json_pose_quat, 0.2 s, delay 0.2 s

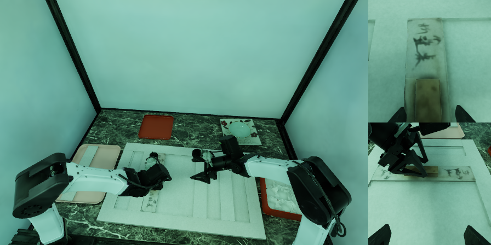R 302 -49 112, 1 88 -48, 100 -1 0, 80. L 287 124 47, 65 -4 -75, -3 -100 3, 55. Camera -111 -31 817, 69 5 -72, 8 -100 1
{"right": {"position": [0.302, -0.049, 0.112], "rotation": [0.361, -0.611, -0.604, -0.362], "gripper": 0.080}, "left": {"position": [0.287, 0.124, 0.047], "rotation": [0.018, 0.937, -0.011, 0.350], "gripper": 0.055}}

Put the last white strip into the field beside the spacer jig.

{"right": {"rotation": [0.360, -0.611, -0.605, -0.362]}, "left": {"position": [0.291, 0.168, 0.097], "rotation": [0.029, 0.934, -0.006, 0.355], "gripper": 0.056}}
